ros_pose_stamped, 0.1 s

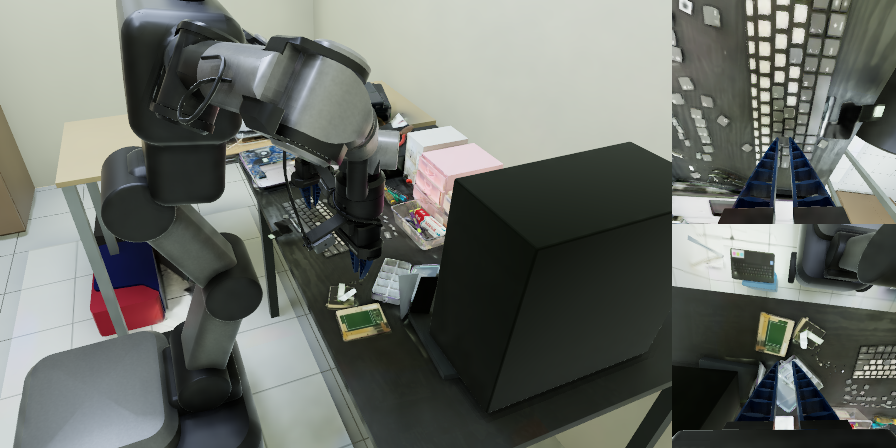R 242 -308 123, 1 0 -100, -14 99 0, 19. L 272 89 38, 0 -1 -100, -97 -22 1, 14. Camera -76 -990 774, 30 76 -58, 93 -36 0
right_pose: {position: {x: 0.2415, y: -0.3083, z: 0.1226}, orientation: {x: -0.069, y: 0.998, z: -0.001, w: 0.004}}
right_gripper: {position: 0.0186}
left_pose: {position: {x: 0.2721, y: 0.0886, z: 0.0384}, orientation: {x: 0.783, y: -0.623, z: 0.000, w: 0.003}}
left_gripper: {position: 0.0136}

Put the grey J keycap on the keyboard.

right_pose: {position: {x: 0.2414, y: -0.3082, z: 0.1227}, orientation: {x: -0.069, y: 0.998, z: -0.001, w: 0.004}}
right_gripper: {position: 0.0197}
left_pose: {position: {x: 0.2762, y: 0.0339, z: 0.0359}, orientation: {x: 0.762, y: -0.647, z: 0.001, w: 0.003}}
left_gripper: {position: 0.0113}
